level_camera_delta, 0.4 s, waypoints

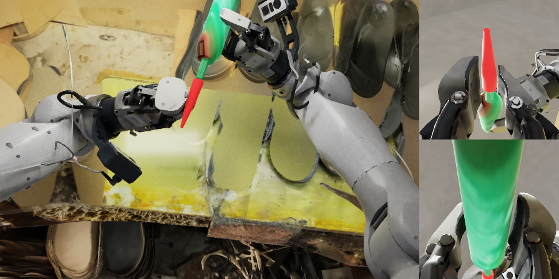R 73 599 448, -82 -49 28, -47 87 15, 43. L 31 606 307, 83 -56 -5, 54 82 -17, 15. Camera 870, 10 92 37, 99 -10 0

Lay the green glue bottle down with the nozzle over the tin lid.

R500501500500500500457 L510500534500500500485
